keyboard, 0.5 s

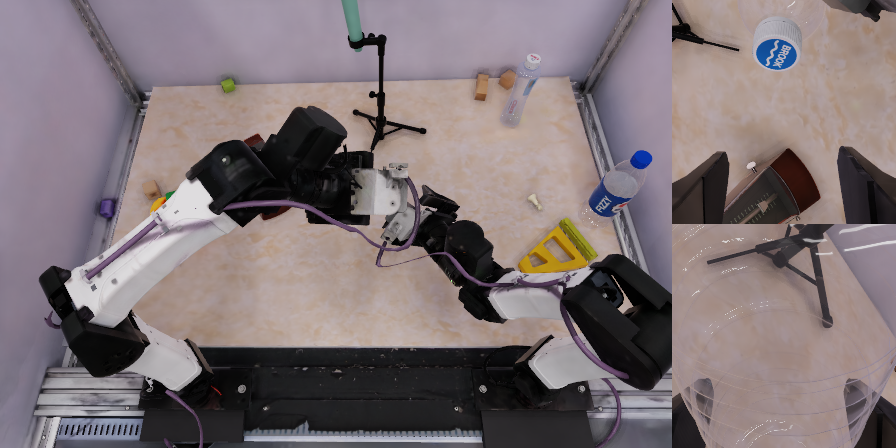R 116 807 492, -48 13 87, 59 -69 43, 60. L -10 639 410, 59 72 36, -7 48 -87, 49. Camera 952, -4 87 48, 100 4 0

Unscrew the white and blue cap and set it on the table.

R> x40 L> d8 f8 w4 x1
